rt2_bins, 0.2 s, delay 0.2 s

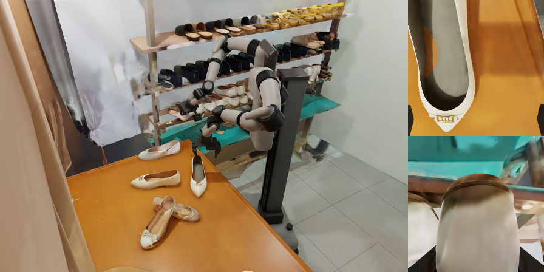R 394 -232 287, 31 -48 -82, 83 55 -1, 48. L 308 184 274, 1 0 -100, -100 0 -1, 89. Camera 427 1343 1191, -8 -82 -56, -100 9 0

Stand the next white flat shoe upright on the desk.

0 118 148 129 128 128 128 244 128 128 128 128 128 128 3
